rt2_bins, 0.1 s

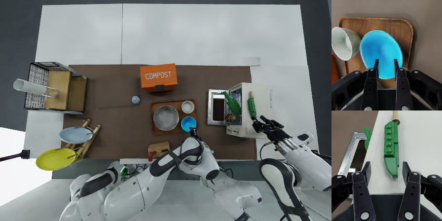R 450 -564 251, 71 10 -70, 11 -99 -3, 52. L 362 -205 92, 49 6 -87, -86 -12 -49, 28. Camera 435 -17 874, 9 0 -100, 0 -100 0

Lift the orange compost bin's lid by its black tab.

0 129 128 125 129 128 128 104 145 142 137 130 117 130 254
